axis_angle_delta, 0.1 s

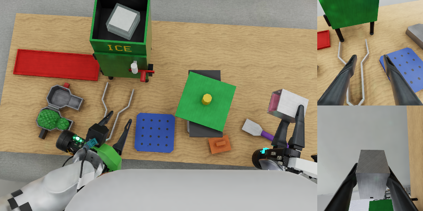R 273 -230 170, 96 -27 2, 8 23 -97, 34. L 273 108 101, 85 -40 -33, -42 -91 2, 40. Camera 131 24 811, 24 0 -97, 1 -100 0

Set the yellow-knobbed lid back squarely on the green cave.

right position: 0.0 0.0 0.0; rotation: -0.21 0.96 0.20 0.1; gripper: 0.0
left position: -0.3 -4.5 3.5; rotation: -0.23 -0.31 -0.92 15.7; gripper: 3.5
